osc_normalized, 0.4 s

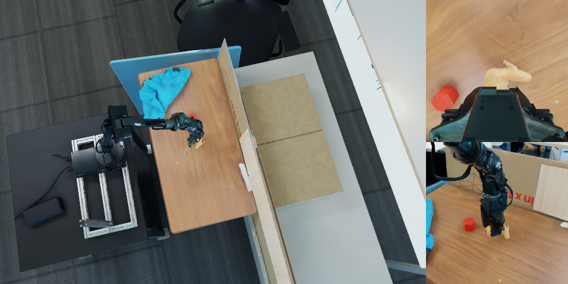R 308 9 56, -1 1 -100, -45 -89 0, 28. Camera 297 -350 1364, 6 24 -97, 97 -22 0

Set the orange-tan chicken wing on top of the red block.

[0.006, 0.288, 0.077, 0.008, 0.010, -0.006, 1.00]
